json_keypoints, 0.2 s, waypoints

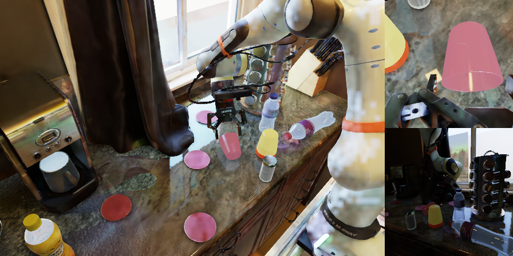R 443 -53 44, -55 33 -76, 52 85 -1, 88. Camera -7 548 749, 55 -50 -66, -67 -74 0
{"arm": {"points": [509.5, -93.1, 136.0, 415.1, -98.9, 44.6, 471.6, -7.1, 43.9]}}

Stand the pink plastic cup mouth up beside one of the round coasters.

{"arm": {"points": [503.9, -88.7, 130.5, 411.5, -95.4, 37.1, 468.4, -3.9, 36.3]}}
